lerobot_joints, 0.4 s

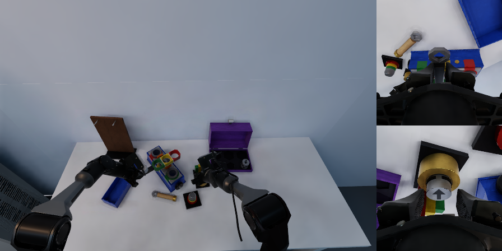R joints 23 105 -54 6 12 -7, 383 -130 62, 49 22 -84, -41 91 0, 45. L joints -8 95 -62 -34 45 69, 353 156 135, 27 -41 -87, 84 55 0, 18. Camera -60 -53 916, 67 -2 -74, -3 -100 0
{"right_j1.pos": 23.1, "right_j2.pos": 104.7, "right_j3.pos": -54.1, "right_j4.pos": 6.5, "right_j5.pos": 12.2, "right_j6.pos": -6.7, "right_grip.pos": 45, "left_j1.pos": -7.8, "left_j2.pos": 95.0, "left_j3.pos": -61.9, "left_j4.pos": -34.1, "left_j5.pos": 45.0, "left_j6.pos": 68.7, "left_grip.pos": 18}

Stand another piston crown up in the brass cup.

{"right_j1.pos": 17.2, "right_j2.pos": 106.9, "right_j3.pos": -58.3, "right_j4.pos": 32.8, "right_j5.pos": 23.2, "right_j6.pos": -54.0, "right_grip.pos": 46, "left_j1.pos": -13.3, "left_j2.pos": 93.8, "left_j3.pos": -60.5, "left_j4.pos": -34.9, "left_j5.pos": 45.4, "left_j6.pos": 70.9, "left_grip.pos": 0}
